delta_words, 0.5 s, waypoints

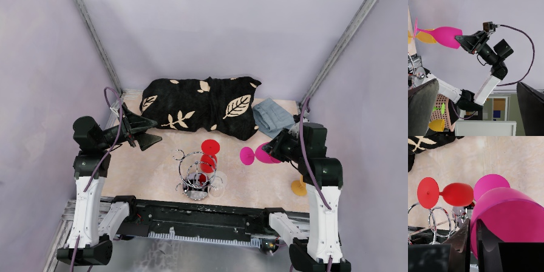R 229 647 367, -28 61 74, 84 52 -12, 5. L -154 558 377, 89 0 46, 2 -100 -6, 88. Camera 1000, 1 84 54, 100 -1 0

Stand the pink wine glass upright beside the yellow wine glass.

R right 48 down 75 away 2 tipnear 10 ccw 2 tipright 17 close 5 L down 16 away 7 tipnear 3 open 1
